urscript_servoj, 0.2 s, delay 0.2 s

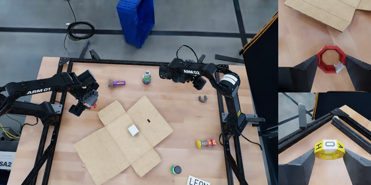R joints -34 125 83 -78 48 110, 283 -291 64, 41 -70 -58, -74 -63 25, 44. L joints 36 70 36 -45 16 59, 85 264 53, -12 -29 -95, -91 41 -1, 44. Camera -224 7 992, 38 1 -92, 5 -100 1
servoj([-0.5959, 2.1793, 1.4555, -1.3553, 0.8391, 1.9118]) # right
rq_move(116) # right
servoj([0.6340, 1.2251, 0.6286, -0.7907, 0.2878, 1.0324]) # left
rq_move(116) # left

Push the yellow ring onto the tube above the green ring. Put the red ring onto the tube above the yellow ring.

servoj([-0.5917, 2.1928, 1.4659, -1.3606, 0.8456, 0.9905]) # right
rq_move(255) # right
servoj([0.7210, 1.2200, 0.6582, -0.6496, 0.5311, 0.9455]) # left
rq_move(255) # left
